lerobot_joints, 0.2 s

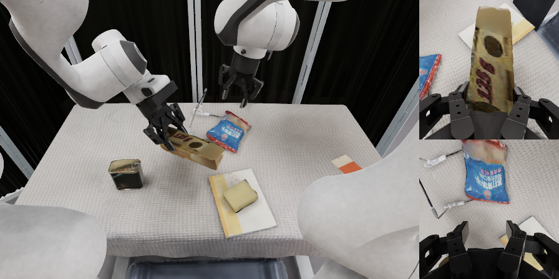R joints -32 9 46 -126 8 134 -6, 528 -87 210, -2 21 -98, -51 -84 -18, 55. L joints -4 5 -5 -139 -39 126 95, 412 86 148, -25 -49 -84, -87 50 -3, 55. Camera -141 -16 669, 73 1 -69, 0 -100 -2
{"right_j1.pos": -31.5, "right_j2.pos": 9.1, "right_j3.pos": 45.6, "right_j4.pos": -126.1, "right_j5.pos": 7.9, "right_j6.pos": 134.2, "right_j7.pos": -6.1, "right_grip.pos": 64, "left_j1.pos": -4.0, "left_j2.pos": 5.2, "left_j3.pos": -5.0, "left_j4.pos": -139.0, "left_j5.pos": -38.9, "left_j6.pos": 125.6, "left_j7.pos": 94.7, "left_grip.pos": 64}

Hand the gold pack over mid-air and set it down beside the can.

{"right_j1.pos": -32.7, "right_j2.pos": 26.6, "right_j3.pos": 43.4, "right_j4.pos": -109.1, "right_j5.pos": -3.8, "right_j6.pos": 125.3, "right_j7.pos": -35.3, "right_grip.pos": 43, "left_j1.pos": -4.6, "left_j2.pos": 14.4, "left_j3.pos": -5.4, "left_j4.pos": -128.6, "left_j5.pos": -25.2, "left_j6.pos": 117.2, "left_j7.pos": 104.6, "left_grip.pos": 35}
